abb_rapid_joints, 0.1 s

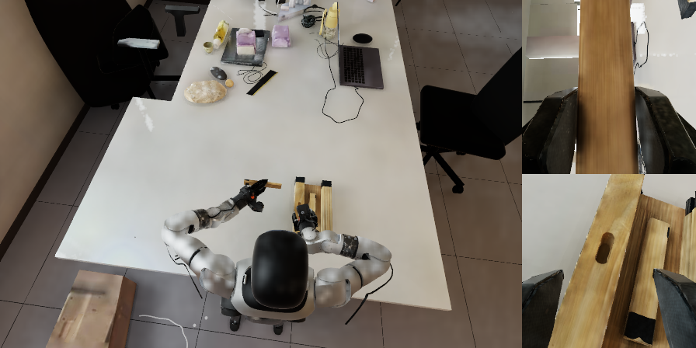R joints -42 -58 61 -45 96 25 -77, 284 -91 111, 81 9 -58, 24 -95 20, 48. L joints -58 63 -90 -8 13 5 31, 359 48 157, 70 -71 -2, -1 2 -100, 26. Camera -146 40 1057, 52 3 -86, 9 -100 3
T_ROB_R: MoveAbsJ [-42.2,-58.0,61.0,-44.9,95.9,24.8,-76.8], vmax, fine, tool0;
T_ROB_R: g_MoveTo 47.7;
T_ROB_L: MoveAbsJ [-57.6,63.5,-89.9,-8.1,13.2,4.7,31.3], vmax, fine, tool0;
T_ROB_L: g_MoveTo 26.0;

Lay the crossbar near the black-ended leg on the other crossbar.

T_ROB_R: MoveAbsJ [-44.4,-62.2,63.0,-46.9,88.6,31.4,-70.1], vmax, fine, tool0;
T_ROB_R: g_MoveTo 47.5;
T_ROB_L: g_MoveTo 0.0;
